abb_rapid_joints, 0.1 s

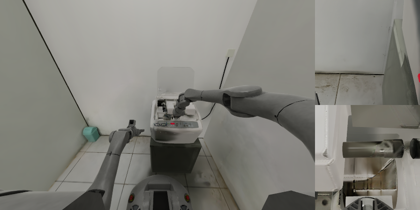R joints 13 -24 -107 -54 129 -32 -36, 613 -170 879, 50 -2 -87, -4 -100 0, 11. L joints 68 -1 1 -103 0 55 0, 509 214 804, 75 -2 -66, -1 -100 2, 119. Base. Camera -115 25 1452, 86 0 -51, 0 -100 1
T_ROB_R: MoveAbsJ [13.4,-24.2,-107.3,-54.1,129.3,-31.7,-35.7], vmax, fine, tool0;
T_ROB_R: g_MoveTo 11.5;
T_ROB_L: MoveAbsJ [68.0,-0.7,0.6,-102.5,-0.2,55.4,-0.2], vmax, fine, tool0;
T_ROB_L: g_MoveTo 118.6;
Set_base [0.0,0.0,0.0];

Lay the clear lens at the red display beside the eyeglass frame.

T_ROB_R: MoveAbsJ [13.9,-25.1,-107.2,-56.0,129.7,-31.7,-37.1], vmax, fine, tool0;
T_ROB_R: g_MoveTo 6.3;
Set_base [-0.1,-0.1,0.0];
